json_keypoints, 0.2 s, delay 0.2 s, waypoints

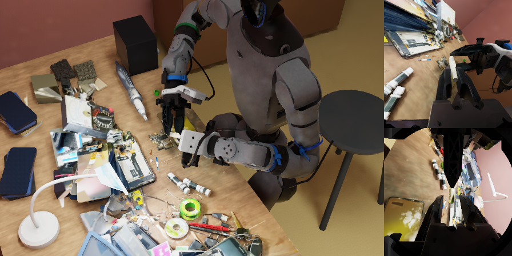R 212 -29 93, 36 77 -53, 76 9 65, 32. L 203 1 101, 42 -82 -38, -50 -56 66, 8. Camera 503 693 983, -28 -60 -75, -91 42 1
{"right": {"points": [168.4, -121.5, 156.4, 192.0, -31.3, 76.5, 231.5, -26.7, 110.2]}, "left": {"points": [152.6, 100.4, 146.3, 195.6, -6.4, 109.8, 209.9, 9.4, 91.2]}}

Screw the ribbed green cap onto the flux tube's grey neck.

{"right": {"points": [145.0, -155.1, 160.5, 177.5, -64.6, 84.3, 218.9, -68.1, 115.4]}, "left": {"points": [138.3, 128.8, 160.7, 187.1, 25.2, 123.4, 196.1, 36.4, 109.5]}}
